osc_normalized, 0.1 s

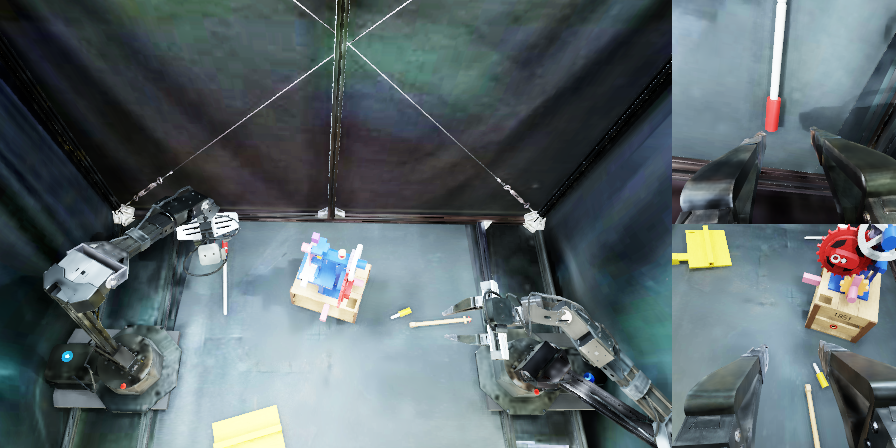R 48 -243 269, 3 86 -51, 99 4 11, 39. L 320 306 68, -3 1 -100, -25 97 1, 34. Camera -214 21 1231, 45 -3 -89, 0 -100 3

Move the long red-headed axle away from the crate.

[0.000, 0.000, 0.000, 0.000, 0.000, 0.000, -0.36, 0.008, -0.005, -0.013, 0.000, -0.004, -0.020, -0.14]
